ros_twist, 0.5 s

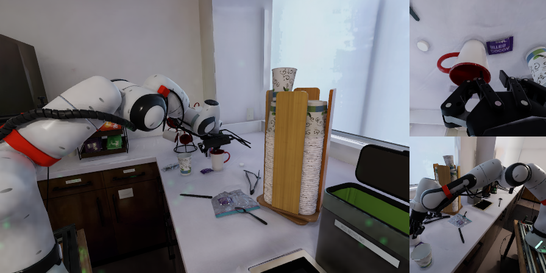R 772 328 102, 20 37 -91, -94 34 -7, 41. Camera 130 -562 511, 55 79 -27, 81 -58 -5

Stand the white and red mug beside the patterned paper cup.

twist: {linear: {x: 0.000, y: 0.001, z: -0.002}, angular: {x: 0.01, y: 0.00, z: 0.00}}
gripper: {position: 0.002}
